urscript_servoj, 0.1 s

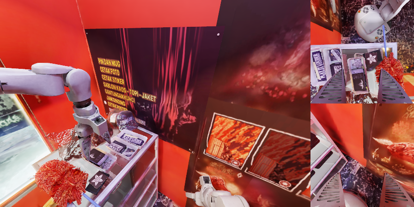R joints -67 0 1 -101 1 -55 0, 439 -226 -214, 48 1 -88, -1 -100 -2, 119. L joints -70 72 128 -120 -5 10 -77, 450 285 177, 0 0 -100, -83 56 0, 99. Base. Camera 59 25 644, 87 0 -50, 0 -100 0
servoj([-1.1774, 0.0068, 0.0094, -1.7689, 0.0195, -0.9637, -0.0017]) # right
rq_move(2) # right
servoj([-1.2189, 1.2649, 2.2315, -2.0997, -0.0892, 0.1745, -1.3505]) # left
rq_move(44) # left
set_base([0.000, 0.000, 0.0000])

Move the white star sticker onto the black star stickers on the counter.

servoj([-1.1897, 1.2450, 2.2383, -2.0782, -0.0843, 0.1730, -1.3115]) # left
rq_move(130) # left
set_base([0.000, 0.000, -0.0004])
